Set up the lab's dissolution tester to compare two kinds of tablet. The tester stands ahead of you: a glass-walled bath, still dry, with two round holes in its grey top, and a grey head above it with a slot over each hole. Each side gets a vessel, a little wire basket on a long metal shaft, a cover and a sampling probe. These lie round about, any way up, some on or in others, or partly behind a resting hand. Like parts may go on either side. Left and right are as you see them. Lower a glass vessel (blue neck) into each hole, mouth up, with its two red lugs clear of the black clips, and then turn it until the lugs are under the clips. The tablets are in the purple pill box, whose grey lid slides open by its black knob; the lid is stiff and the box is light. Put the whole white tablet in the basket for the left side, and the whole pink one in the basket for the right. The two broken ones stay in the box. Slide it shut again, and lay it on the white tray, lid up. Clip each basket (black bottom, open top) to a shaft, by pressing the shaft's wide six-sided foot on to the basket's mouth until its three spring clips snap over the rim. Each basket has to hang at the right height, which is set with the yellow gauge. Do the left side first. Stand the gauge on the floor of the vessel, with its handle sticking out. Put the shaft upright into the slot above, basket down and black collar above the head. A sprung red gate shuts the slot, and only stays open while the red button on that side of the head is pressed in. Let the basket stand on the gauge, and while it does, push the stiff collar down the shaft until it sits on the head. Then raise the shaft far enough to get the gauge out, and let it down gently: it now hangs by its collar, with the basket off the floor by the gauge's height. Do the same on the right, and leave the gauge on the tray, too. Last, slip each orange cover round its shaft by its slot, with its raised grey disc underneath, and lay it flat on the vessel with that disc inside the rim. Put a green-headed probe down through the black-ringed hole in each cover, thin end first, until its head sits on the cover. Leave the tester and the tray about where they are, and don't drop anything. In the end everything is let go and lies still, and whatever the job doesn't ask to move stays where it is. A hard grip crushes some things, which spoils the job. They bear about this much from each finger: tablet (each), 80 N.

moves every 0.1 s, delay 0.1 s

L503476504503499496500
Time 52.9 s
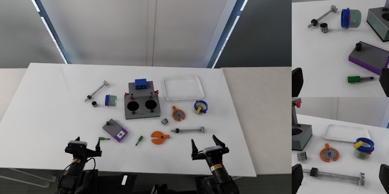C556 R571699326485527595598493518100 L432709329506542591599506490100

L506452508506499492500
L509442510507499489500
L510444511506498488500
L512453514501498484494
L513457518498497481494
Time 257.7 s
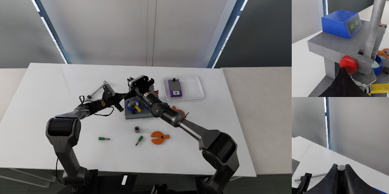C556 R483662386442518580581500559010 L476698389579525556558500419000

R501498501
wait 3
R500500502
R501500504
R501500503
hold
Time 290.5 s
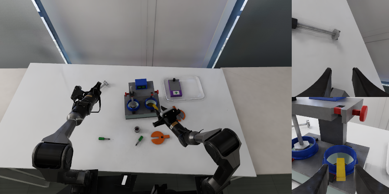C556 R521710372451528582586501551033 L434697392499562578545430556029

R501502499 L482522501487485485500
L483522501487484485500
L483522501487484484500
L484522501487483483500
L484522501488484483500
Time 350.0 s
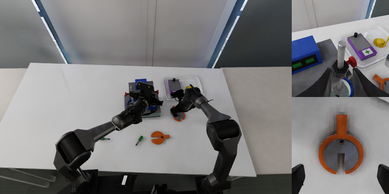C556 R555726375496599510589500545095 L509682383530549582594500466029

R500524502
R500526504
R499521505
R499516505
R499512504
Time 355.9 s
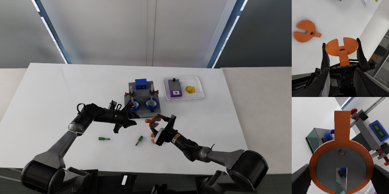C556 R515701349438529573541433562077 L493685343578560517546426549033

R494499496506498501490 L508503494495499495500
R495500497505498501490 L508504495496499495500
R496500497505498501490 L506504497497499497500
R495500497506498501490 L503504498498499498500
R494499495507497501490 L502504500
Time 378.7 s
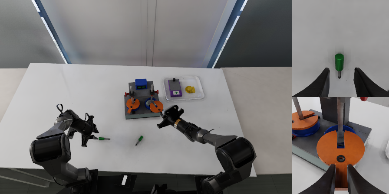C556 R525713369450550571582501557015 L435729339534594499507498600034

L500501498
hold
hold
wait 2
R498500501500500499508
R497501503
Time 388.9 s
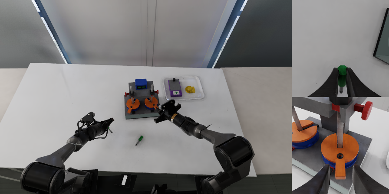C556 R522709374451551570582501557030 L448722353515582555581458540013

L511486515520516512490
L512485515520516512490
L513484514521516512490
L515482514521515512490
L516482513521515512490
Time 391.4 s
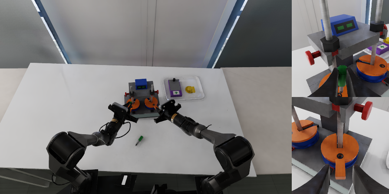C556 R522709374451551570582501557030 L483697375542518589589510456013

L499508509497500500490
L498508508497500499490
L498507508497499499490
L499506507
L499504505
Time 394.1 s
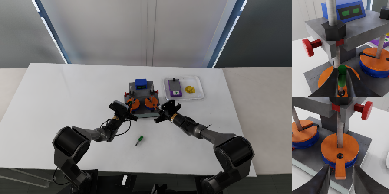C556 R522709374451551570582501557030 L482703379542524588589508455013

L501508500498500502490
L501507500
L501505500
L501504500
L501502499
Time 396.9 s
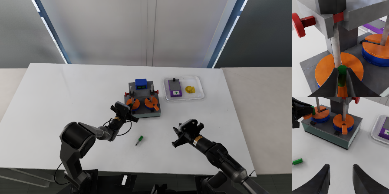C556 R540691337455557569584499555030 L483711380540531586589509455013

R501505498
R501505498 L499501500499500500521
R501505498 L499501500499500500521
R501505499 L499501500499499500516
R501503499
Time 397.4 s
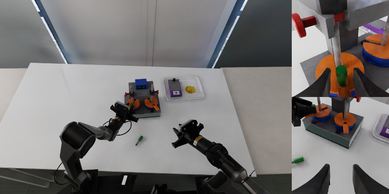C556 R540691336455558568583499555030 L482711380540531586589509455032

hold
hold
hold
L497490489
L493480479500500500500
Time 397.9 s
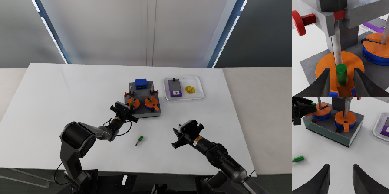C556 R540692336455558568583499556030 L482712380540532586589509455032

L493482481
L489485475
L486487469
L484487466
L492495468495502501500
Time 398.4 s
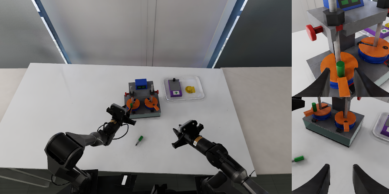C556 R540692336455558568583499556030 L479704371540531586589508455032

L500504470490503502500
L513518477483505503500
L521527482479506504500
L526530486477506505500
L527529486476506505500
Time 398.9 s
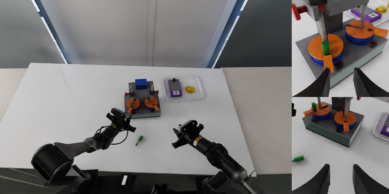C556 R540692336455558568583499556030 L482708362543547577587502450032

L525530483476506507500
L522530480476506508500
L519528477476505510500
L516526476476505511500
L512523474477504512496
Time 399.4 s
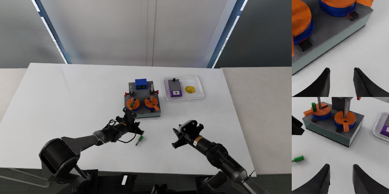C556 R540692336455558568583499556030 L492719356542573554583493445032

L509521472478503513500
L505517471478502514500
L502515471479502515500
L498511471480502517500
L495509471481501517500
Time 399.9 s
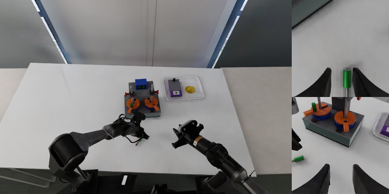C556 R540692336455558568583499556030 L496725345529592527582491444030

L494506479487501513500
L492503482489500512500
L492501484490500512500
L492500484490500512500
L493501487492501510500
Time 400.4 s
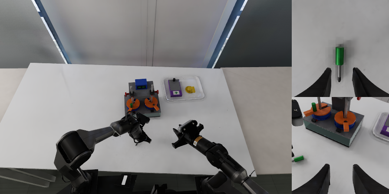C556 R540692336455558568583499556030 L494726338513599510584494445030

L493504490495501508500
L494507493496501507500
L494509494497500506500
L495509494497500506500
L495508495497500505500
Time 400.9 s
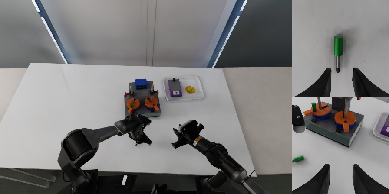C556 R540692336455558568583499556030 L493728334505600503584498445030

L496505497498501504500
L496503498
L497502499
L497502499
L497501499
L497501499
L498501499
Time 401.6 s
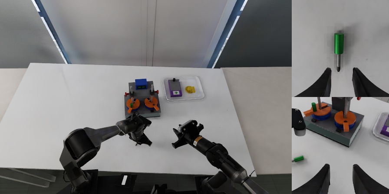C556 R540692336455558568583499556030 L493729334502600501584499445030

hold
hold
hold
hold
L499508500500499500500
L498515500500498500500
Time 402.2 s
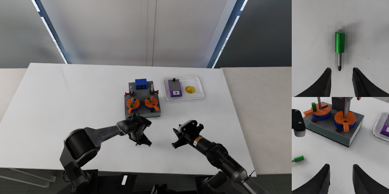C556 R540692336455558568583499556030 L492730333501600501583500445030

L497519500
L497520500
L498517500
L499514499
L500512499
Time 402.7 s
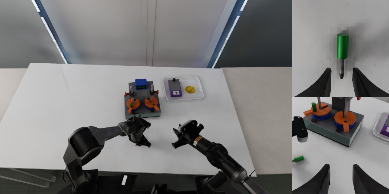C556 R540692336455558568583499556030 L492735333500600501584501446030

L499511499
L499508499500499499493
L499506498500499499493
L499504498500499499491
L499504498500499499494
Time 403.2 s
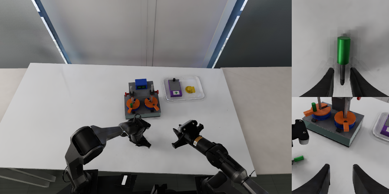C556 R540692336455558568583499556030 L492738334500600501584501446022

L499504498500499499490
L499503498500499499493
L500502499500499500485
L500501499500499500488
hold
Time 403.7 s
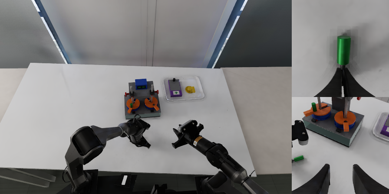C556 R540692336455558568583499556030 L491739333500600501584501446005

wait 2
L500490500
L500480500
L500481500
L501484502
L502489503
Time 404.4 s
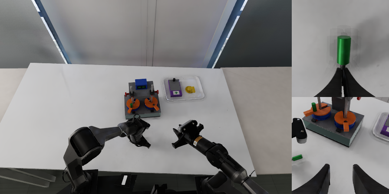C556 R540692336455558568583499556030 L491736333500600501584501446005

L502491503
L502491503
L502491503
L501493503
L501496502
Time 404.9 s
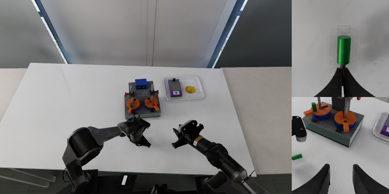C556 R540692336455558568583499556030 L491735333500600501584500446005

L500498501
hold
hold
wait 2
L500493499498502498496
L500485497497503496496
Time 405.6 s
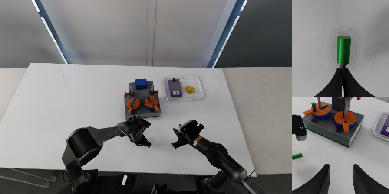C556 R540692336455558568583499556030 L492734333501600501584500446005

L503486493494508492496
L505491490491511488496
R499500516503505504500 L508495490490513485496
R498499531505510509500 L508496490491513484496
R498496529506510509500 L505498492494510488496
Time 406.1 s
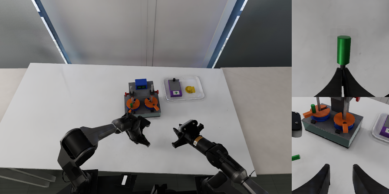C556 R540692338456556570585500553030 L494729331514599492577485438005

R492498530506508512500 L506496494496509487496
R487500530506506516500 L507494495497510485496
R479501527504503520500 L509492498498511481496
R474502521502499523500 L511490501500511479496
R470505510499494523500 L512488505503510479496
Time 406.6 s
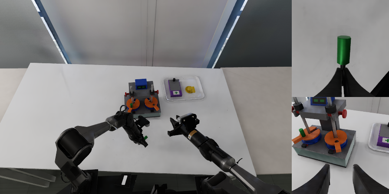C556 R537693350455543578589515543030 L497726330532593483562466429005

R469505503497491522500 L512486508505509479496
R470506496494489521500 L511485512508507479496
R471507491492489520500 L510484515510506479496
R473508487491488519500 L508483519512505480496
R475508484490488518500 L507483522514504481496
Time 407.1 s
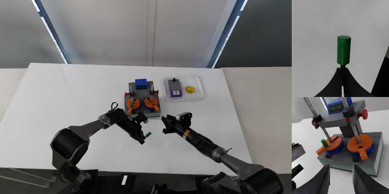C556 R526696352437531571576542550030 L502719334555582485541458419005

R478507484489489517500 L504483522514502483496
R481506483489490514500 L502486521514501485496
R485505486490492512500 L501488518512500488496
R487505490493494508500 L500491515510499491496
R489504495496495505500 L499493513508498494496
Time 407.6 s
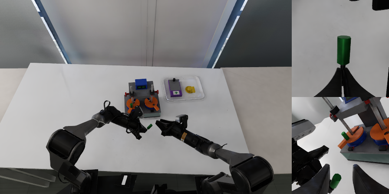C556 R518698347423525558558563551030 L504711342572569497528466410005

R490504497497496503500 L497495511507498495496
R489503498498497503500 L497497510506498496496
R489501499499497503500 L497497509505498496496
R488499499499497503500 L497497509505498496496
R489497501500497503500 L497497508504498496496
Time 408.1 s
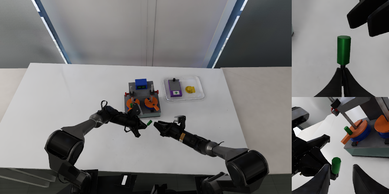C556 R516700346421525556556567549030 L504709346576565503527472408005

R491497501500498502500 L497499506503498498496
R494497501 L498501503
R495497501 L498502501
R496498501 L498503501
R496498501 L498503501
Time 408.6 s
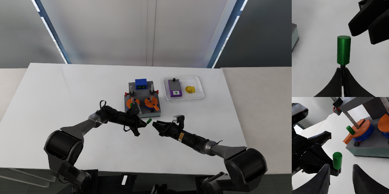C556 R515700346420525555555567550030 L504708347578563505527474407005

R496498500 L498503501
R497498500 L498502501
L499502501
hold
hold
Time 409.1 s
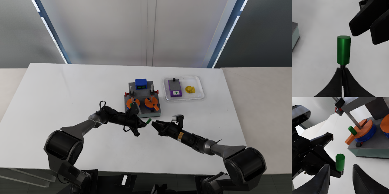C556 R514700346419524554554568550030 L503708347578563506528474408005

hold
hold
R495501504501501501500
R490501507
R489501509503501501500
R492501507
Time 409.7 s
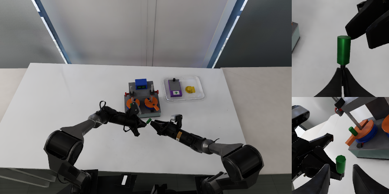C556 R512700348419523555553569550030 L503708347578563506528474408005

R494501505
R494501505
R493501505
R493501505
R493501505
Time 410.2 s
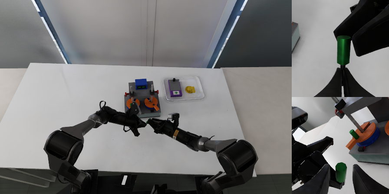C556 R509701350420521555553568550030 L503708347578563506528474408005

R496502503
R498502502
R499502501
R499501500501500499493
R500501500501500499493
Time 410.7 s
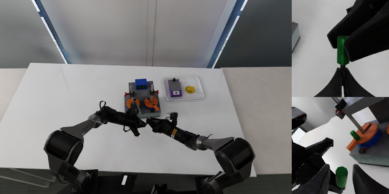C556 R507701351420521556553568551028 L503708347578563506528474408005

R500501500501500499491
R500501500500500499495
R500501500500500499485
R500501500500500499487
R500500500500500500492
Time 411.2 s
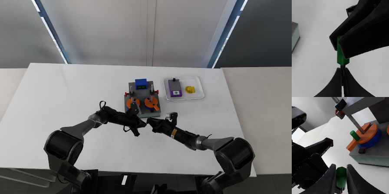C556 R507701351420521556553568551014 L503708347578563506528474408005

R500500500500500500492
R500500500500500500492
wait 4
L500500500500500500516
L500500500500500500516
L500500499500500500512
hold
hold
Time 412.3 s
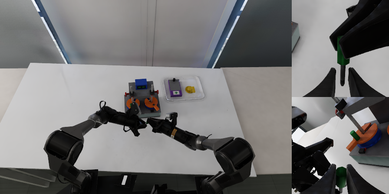C556 R507701351420521556553568551014 L503708347578563506528474408019

hold
L488490499
L476481497
L478482496
L477487490498500504500
L475493487497498508500
L470499484497493513500
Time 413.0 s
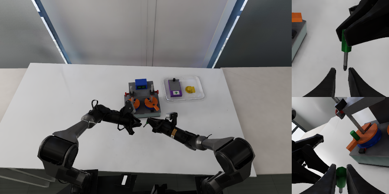C556 R507701351420521556553568551014 L496704348576564508531475408019

L468506483498489517500
R502499508503506495490 L466508488500485518500
R504498515506511490490 L464508494503482518500
R506496521508516487490 L464503498507481516500
R508494523510517486490 L464499501509480514500
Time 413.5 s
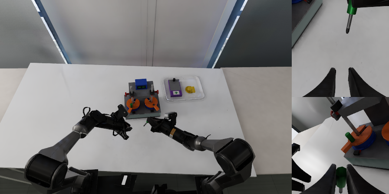C556 R507702354425525561561562549014 L482706342559579519551482416019

R508493524510517486490 L465493506512480510500
R508493524510517486490 L467488508514480508500
R508493523510517486490 L470483509517481504500
R509494523510518486490 L472479510519481502500
R509497523509518485490 L477474510520483498500
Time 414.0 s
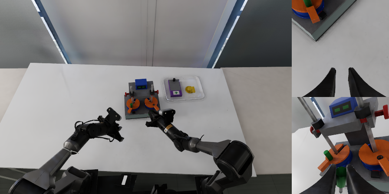C556 R510699363447528580582542540014 L469704343540580545574501432019

R509497523509518485490 L480470510521485495500
R510495523509518486490 L485466509522487492500
R510493523510518486490 L489463507523489490500
R510493523510518486490 L494472505517494493500
R510494523510518485490 L498482504511497496500
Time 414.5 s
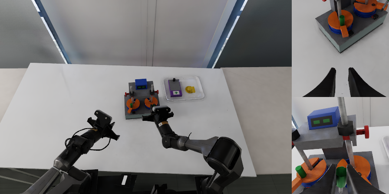C556 R513699372473527592595520522014 L461694346534563570586509450019

R509497522507515487490 L501489502506500498500
R508500519504512489490 L501492502504500499500
R506501515502508493490 L501492502504501500500
R504503511500505495490 L501492502504501499500
R503503509499502498490 L501493501503501499500
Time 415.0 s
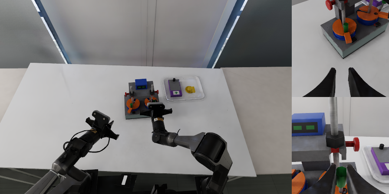C556 R514699379492524597600504507014 L461692346534558574587510452019

R503504509498502499490 L501495501
R503506509497501499490
R501507508496500499490
R501507508496500499490
R501505506
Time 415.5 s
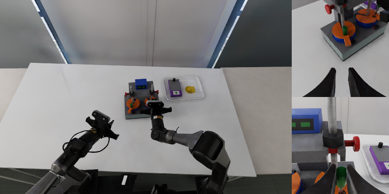C556 R514701382494528596600502506014 L461690346535557575587511451019

R502503504
R502501502
R502500502
R502500502
R502500502
R502500502
